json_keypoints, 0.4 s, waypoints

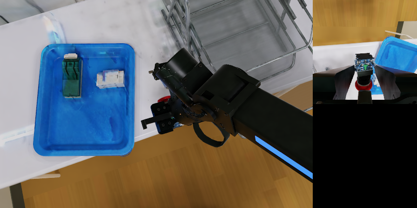R 376 -33 138, 11 25 -96, -1 97 25, 40. L 248 253 249, 99 0 -15, -1 100 -3, 86. Camera 278 34 749, 22 -7 -97, -32 -95 0
{"right": {"points": [362.2, -62.6, 253.9, 376.1, -61.9, 131.0, 375.6, -4.1, 145.8]}, "left": {"points": [129.2, 252.2, 266.6, 247.4, 305.3, 247.0, 248.3, 199.8, 250.6]}}

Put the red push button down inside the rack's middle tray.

{"right": {"points": [333.4, -222.5, 282.0, 344.1, -199.6, 164.3, 341.3, -180.5, 169.5]}}
